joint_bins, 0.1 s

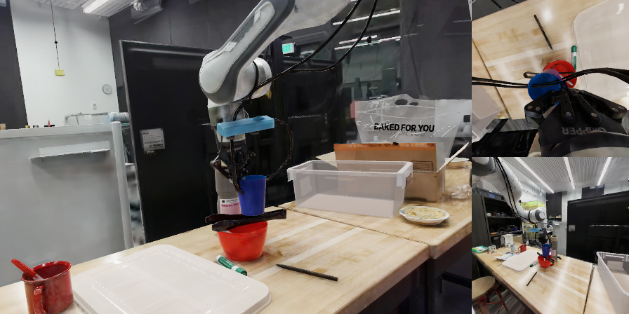R joints 10 9 -6 -115 -5 121 22, 570 28 188, -5 -9 -99, 26 96 -10, 4. Camera -32 535 355, 76 -64 -11, -65 -76 -6

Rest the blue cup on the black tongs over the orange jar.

128 128 128 128 128 128 128 1
